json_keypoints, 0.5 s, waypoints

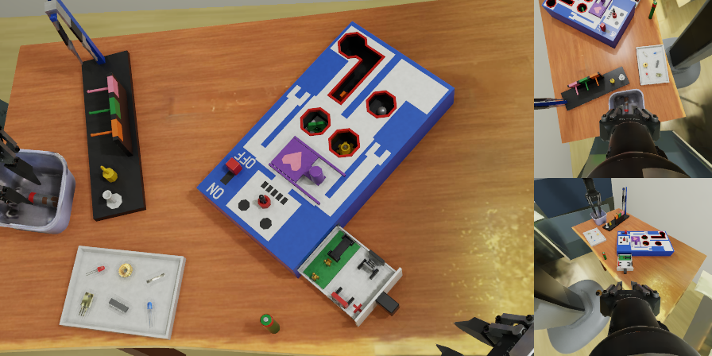R 279 -223 113, 36 46 -81, 78 -63 -1, 25. L 451 287 47, -3 -17 -98, -98 17 0, 26. Camera 152 -199 850, 36 21 -91, 8 -98 -19
{"right": {"points": [235.3, -278.1, 210.8, 261.0, -209.0, 113.5, 296.2, -237.2, 113.2]}, "left": {"points": [454.8, 307.9, 164.8, 428.0, 291.0, 46.8, 473.5, 283.0, 46.6]}}

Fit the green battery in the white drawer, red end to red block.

{"right": {"points": [235.0, -277.8, 210.9, 260.2, -208.4, 113.5, 296.3, -237.3, 113.2]}, "left": {"points": [434.1, 273.5, 199.9, 402.2, 239.3, 87.0, 447.3, 230.4, 86.4]}}
